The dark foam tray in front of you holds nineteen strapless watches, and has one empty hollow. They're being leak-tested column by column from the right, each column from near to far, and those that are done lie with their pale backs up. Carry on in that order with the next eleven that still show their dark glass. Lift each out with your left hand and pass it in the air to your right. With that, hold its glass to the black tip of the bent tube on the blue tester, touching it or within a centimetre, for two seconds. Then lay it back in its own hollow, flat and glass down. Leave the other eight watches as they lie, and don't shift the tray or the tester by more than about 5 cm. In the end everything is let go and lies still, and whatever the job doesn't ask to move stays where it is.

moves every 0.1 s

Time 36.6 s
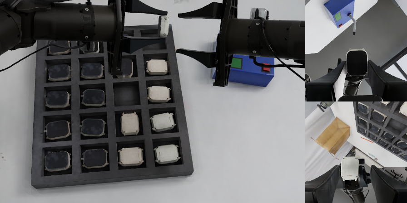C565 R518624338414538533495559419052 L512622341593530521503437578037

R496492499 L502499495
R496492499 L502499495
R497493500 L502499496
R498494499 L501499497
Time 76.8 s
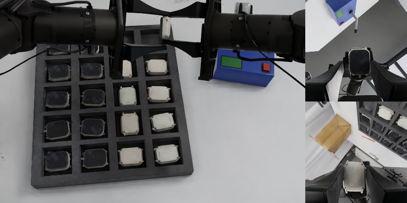C565 R512625341413537532496560420037 L513621339594530519503438579049

R526502489506499492490 L476498489506503505500
R537510484511497484490 L469502481512507509500
R541528482518494471490 L473515469523516517492
R543541484524491462490 L480526460531522523492
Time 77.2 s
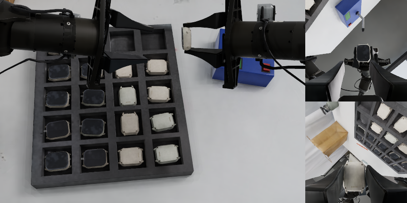C565 R523629337420549534512569429037 L505623331592538513520429568044

R545545490528489456490 L483534457536528525500
R547544495530488454490 L484537458538531525500
R548536499531486454490 L483537462539533524500
R547530501531484454490 L481537465539534523500
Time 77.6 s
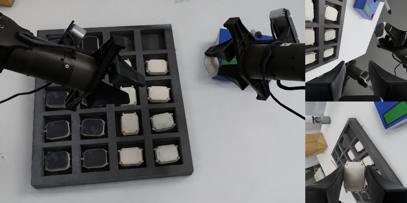C565 R538642335444570544556571457037 L501635315581559499558422523042

R544522503530482454490 L478535471539536522500
R542516506530480454490 L477534475539537521500
R540506510531480454490 L475532479538539519500
R538499512532481455490 L475530482537540518500
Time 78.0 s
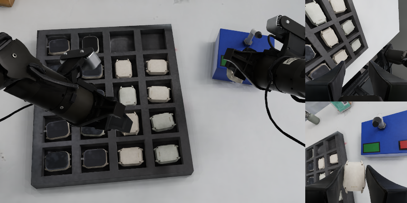C565 R552647337469575558590543493037 L494646302563577493571439464042

R537483518537492460490 L474528487535541517500
R538471522543502467490 L474527490534542516500
R526464522544495464490 L475526493533544515500
R515462519541486456490 L476525496533545515500
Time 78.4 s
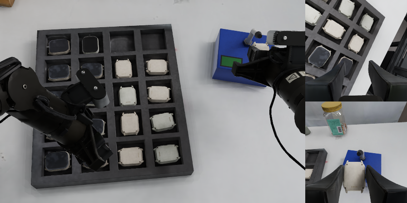C565 R562640344490552585600503509037 L486656296544589494548471417042

R503473519531483460490 L480527499530543513500
R496487520523484467490 L483530501526540511500
R496503518513490481490 L490528504518526506500
R499511516507495490490 L496526506510513502500
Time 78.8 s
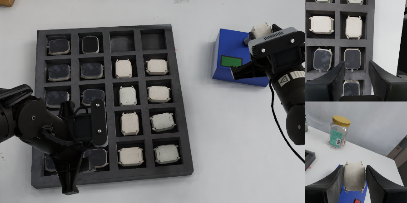C565 R561636351490534593592468522037 L480665293533594500511496401042

R502508510504498496490 L499517507505504500500
R502503505502499498490 L501508507503500499500
R501499502 L502502506503499499500
R501498501 L501501506502498499500
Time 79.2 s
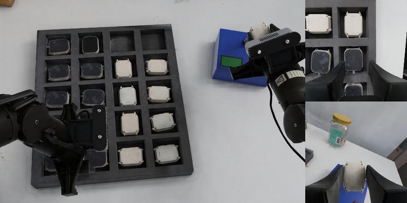C565 R562639352489534594591466523037 L480668294533595501508498400042

R501498501 L501501505
R501498501 L500502505
R501498501 L500502504
L500501503
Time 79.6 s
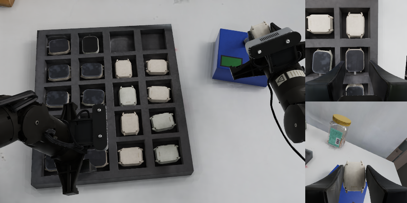C565 R562638352489533594591465523037 L480668294533594502509499400042

hold
hold
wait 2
L500501501
L500503502
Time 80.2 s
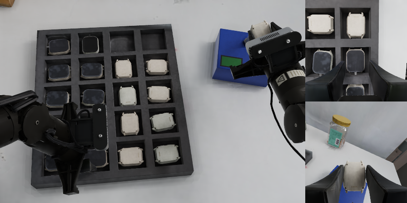C565 R562638353489532594591465522037 L480669295533594502510499400042

L500504502
L500505501
L500505500
L500505500
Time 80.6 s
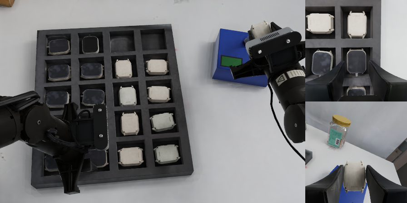C565 R562638353489532594591465522037 L480670295533594502510499400042

L500505500501500500500
L500505500
L500505500
L501506499
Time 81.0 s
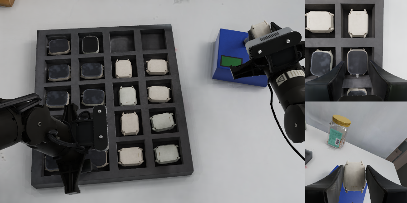C565 R562638353489532594591465522037 L480672295533594503510500401042

L501506499
L500505498
L500503499
L500502499
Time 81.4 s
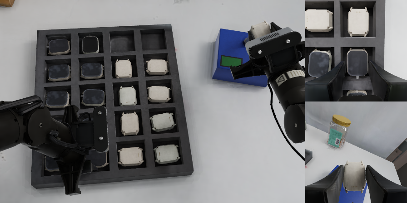C565 R562638353489532594591465522037 L480673295533594503510500401042

hold
hold
hold
hold
hold
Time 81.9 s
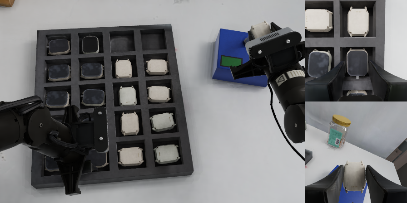C565 R562638352489532594591465522037 L480673295533594503510500401042

L501500499500500500487
L501500499500500500487
L500500500500500500492
L500500500500500500492
L500500500500500500492
R499495495 L501492500
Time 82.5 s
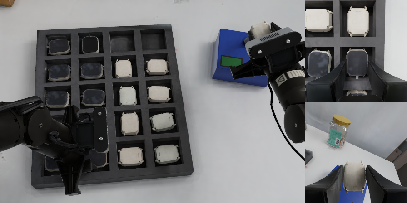C565 R562638352489532594591465522037 L480673295533594503510500401038

R498489489 L501485500
R479482493496496506490 L501472500
R459477499491493512490 L502460501
R437481513484489514490 L502460502497493497490
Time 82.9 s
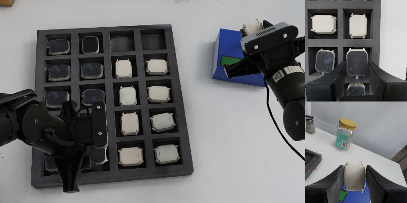C565 R554634352482537591592472529037 L480666295534594503512499401037

R424484524479487515490 L501464502493484495490
R421494526477486508490 L501472503486471492490
R422504523477485501490 L502477505481461488490
R426511517477486497490 L505478508478456485490
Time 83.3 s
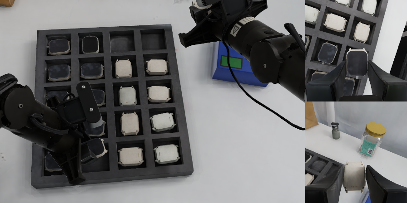C565 R529631361465554577588490547037 L481659296541591500541482411037

R430514512477489498490 L507477510477454484490
R438518509476497499490 L507476512475455483490
R443520508475503499490 L506475514475455482490
R451525507476510498490 L506473517475456481490
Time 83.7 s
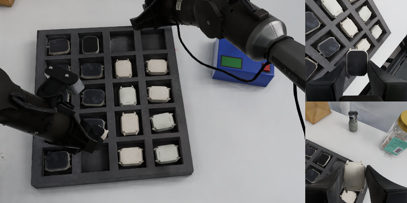C565 R507638366464573558586502551037 L482653301556583502573452451037

R457528506478515496490 L505472519475456480490
R465533504481522495490 L504472519476460480490
R471535504484526493490 L502473518477464480490
R480539503489527494490 L501478513482474484490
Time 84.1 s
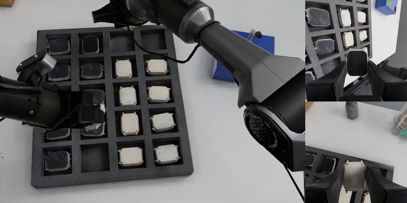C565 R495651369480585549596506529037 L483646308569572511572431502037

R488542502493526494490 L500482509488482488490
R495534500497517496490 L501487503494491493490
R500524499499509497490 L501491500497496496490
R501509499500503499490 L501493499
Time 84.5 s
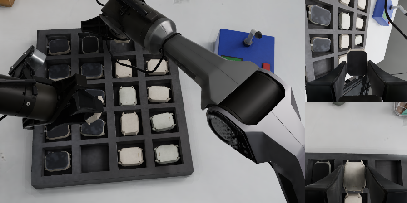C565 R493664369494588547599502510037 L483643310572568514566427516037

L500494498
R498497499 L500494498
R499496499 L500494499
R499496499 L500495499
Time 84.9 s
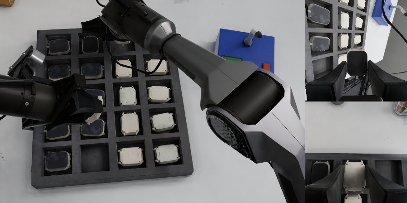C565 R493664369494588547599502510037 L483643310573567514565426516037

R499497499 L500497500
R499497499 L500498500
R499497499
R499497499
R500498499
R500498500
R500498500
R500498500
R500498500
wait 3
R499504500
R498510500
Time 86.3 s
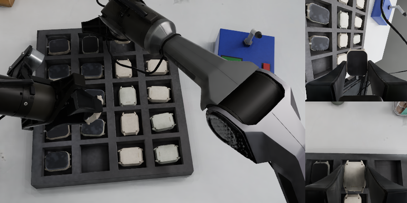C565 R493664369494588547599502510037 L483642310573567514565426516037

R498515500
R498520500
R498522501
R498523501
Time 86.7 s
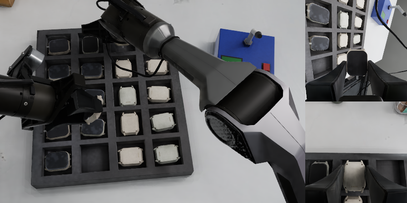C565 R493667369494587548600502510037 L483642310573567514565426516037

R498522500
R499520500
R499518500
R499516500
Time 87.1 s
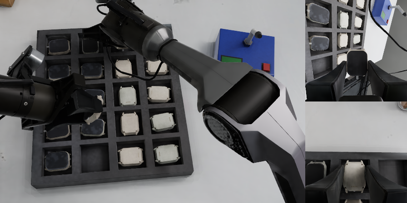C565 R493670369494587548600502510037 L483642310573567514565426516037

R499514500
R499512500
R499511500500500500514
R499511500500500499505
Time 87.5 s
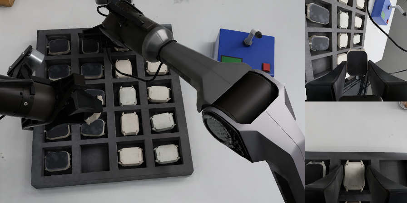C565 R492671369494587549600502510043 L483642310573567514565426516038

R499510500
R500507499
R500503499
hold
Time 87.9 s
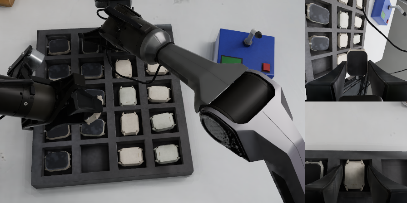C565 R492673369495587548600501510042 L483642310573567514565426516038

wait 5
R500492500
R500483500
R500469500
R500456500
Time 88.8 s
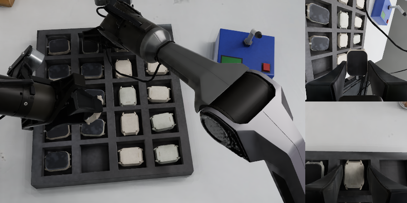C565 R493670369495587548600500510042 L483642310573567514565426516038

R514453493492505506511
R529458485485510510511
R544468471475516518506
R555476462469520523500
